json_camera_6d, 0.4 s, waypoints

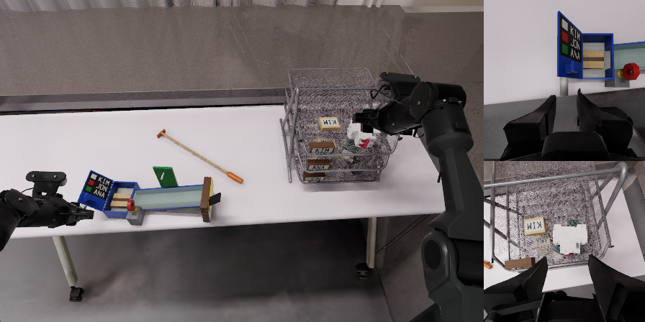R 330 -85 690, 3 6 100, 100 7 -4, 59. L -420 131 710, -1 20 98, 100 5 0, 30. Camera 773, 1 -58 -82
{"right": {"position": [0.330, -0.085, 0.690], "rotation": [0.076, -0.995, 0.057, 0.997, 0.074, -0.035], "gripper": 0.059}, "left": {"position": [-0.420, 0.131, 0.710], "rotation": [0.049, -0.979, 0.200, 0.999, 0.051, 0.003], "gripper": 0.030}}

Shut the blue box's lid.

{"right": {"position": [0.330, -0.085, 0.690], "rotation": [0.076, -0.995, 0.057, 0.997, 0.074, -0.035], "gripper": 0.060}, "left": {"position": [-0.421, 0.133, 0.743], "rotation": [0.052, -0.979, 0.196, 0.999, 0.053, 0.003], "gripper": 0.030}}
